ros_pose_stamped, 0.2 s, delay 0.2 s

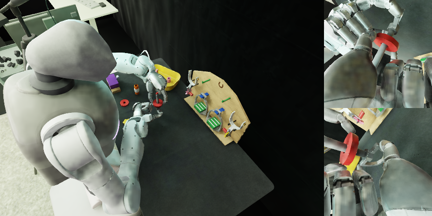R 407 38 98, 100 1 -7, 0 -100 -9, 64, tips -58 -60 202, -56 -139 201, -27 -79 96, -7 -82 91, 12 -87 82. L 414 50 138, -27 -40 -88, 80 -59 3, 54, tips -56 64 197, -56 130 198, -26 79 97, -7 82 92, 11 86 82. Camera 86 -554 926, 32 54 -78, 86 -51 0
right_pose: {position: {x: 0.4070, y: 0.0379, z: 0.0983}, orientation: {x: -0.731, y: 0.029, z: -0.681, w: 0.033}}
right_gripper: {position: 0.0643}
right_thumb: {thumb_x: -0.0575, thumb_y: -0.0599, thumb_z: 0.2017}
right_index: {index_x: -0.0564, index_y: -0.1387, index_z: 0.2012}
right_middle: {middle_x: -0.0271, middle_y: -0.0787, middle_z: 0.0959}
right_ring: {ring_x: -0.0067, ring_y: -0.0818, ring_z: 0.0914}
right_little: {little_x: 0.0124, little_y: -0.0870, little_z: 0.0822}
left_pose: {position: {x: 0.4144, y: 0.0501, z: 0.1376}, orientation: {x: 0.866, y: 0.434, z: -0.215, w: 0.122}}
left_gripper: {position: 0.0536}
left_thumb: {thumb_x: -0.0560, thumb_y: 0.0639, thumb_z: 0.1970}
left_index: {index_x: -0.0560, index_y: 0.1299, index_z: 0.1975}
left_middle: {middle_x: -0.0265, middle_y: 0.0787, middle_z: 0.0966}
left_ring: {ring_x: -0.0070, ring_y: 0.0816, ring_z: 0.0918}
left_little: {little_x: 0.0114, little_y: 0.0860, little_z: 0.0822}

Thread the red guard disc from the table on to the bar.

right_pose: {position: {x: 0.4069, y: 0.0379, z: 0.0983}, orientation: {x: -0.731, y: 0.029, z: -0.681, w: 0.033}}
right_gripper: {position: 0.0214}
right_thumb: {thumb_x: -0.0577, thumb_y: -0.0594, thumb_z: 0.2017}
right_index: {index_x: -0.0561, index_y: -0.1381, index_z: 0.2012}
left_pose: {position: {x: 0.4155, y: 0.0501, z: 0.1135}, orientation: {x: 0.866, y: 0.435, z: -0.214, w: 0.122}}
left_gripper: {position: 0.0104}
left_middle: {middle_x: -0.0264, middle_y: 0.0786, middle_z: 0.0967}
left_little: {little_x: 0.0113, little_y: 0.0861, little_z: 0.0821}
